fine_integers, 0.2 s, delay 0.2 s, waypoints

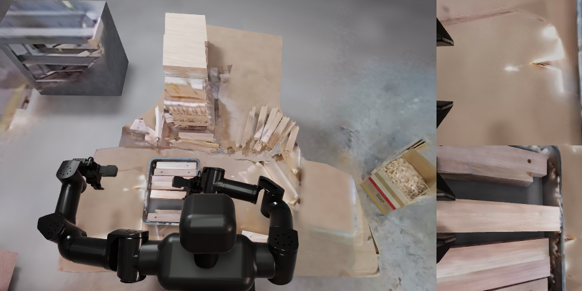R 358 140 75, 1 48 -88, 100 -1 0, 41. L 393 560 132, -1 -5 -100, -100 1 1, 64. Camera -89 -27 1428, 48 0 -88, 2 -100 1
35831,13955,7524,-19518,-19309,-5001,4132,39301,56019,13204,21778,-22050,532,6387

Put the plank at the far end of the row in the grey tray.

35601,15063,7543,-19347,-19452,-4960,2720,39269,56015,13134,21870,-22124,416,6494
